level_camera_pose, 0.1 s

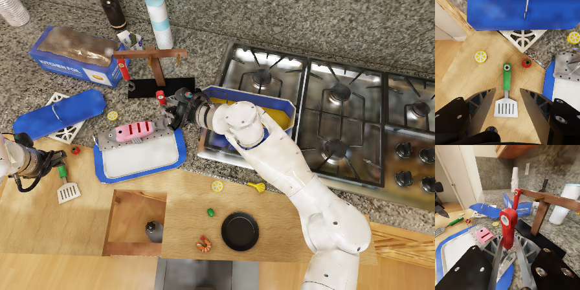R -157 697 434, -79 40 47, 51 1 86, 20. L -498 774 257, -10 97 22, 91 0 42, 47. Camera 849, 0 92 40, 100 0 0
R461674359421540547551501586020 L376693314490597522591500542047

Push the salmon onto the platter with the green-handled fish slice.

R461674359421540547551501586007 L375695313490597521590500543048
